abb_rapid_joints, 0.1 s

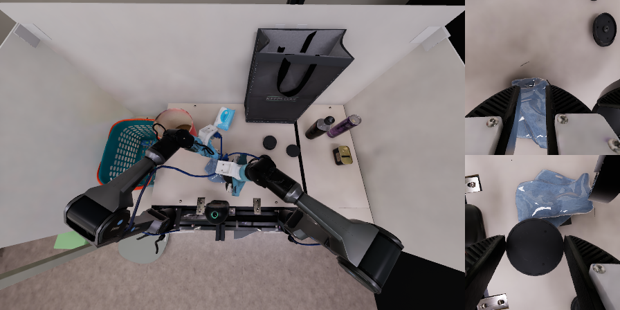R joints 45 83 -57 16 51 -40, 189 -16 108, 7 38 -92, 98 -20 -1, 73. L joints -26 96 -67 -27 53 22, 295 49 89, 7 -44 -90, -58 -75 33, 29. Camera 110 -25 690, 28 0 -96, 1 -100 0
T_ROB_R: MoveAbsJ [45.2,82.9,-57.0,15.9,50.8,-40.1], vmax, fine, tool0;
T_ROB_R: g_MoveTo 73.4;
T_ROB_L: MoveAbsJ [-25.8,95.9,-67.2,-26.5,53.3,22.2], vmax, fine, tool0;
T_ROB_L: g_MoveTo 28.7;

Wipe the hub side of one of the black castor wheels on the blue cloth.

T_ROB_R: MoveAbsJ [47.1,84.6,-56.5,16.2,49.5,-41.1], vmax, fine, tool0;
T_ROB_R: g_MoveTo 55.0;
T_ROB_L: MoveAbsJ [-22.6,95.8,-65.6,-34.2,53.0,35.8], vmax, fine, tool0;
T_ROB_L: g_MoveTo 28.5;
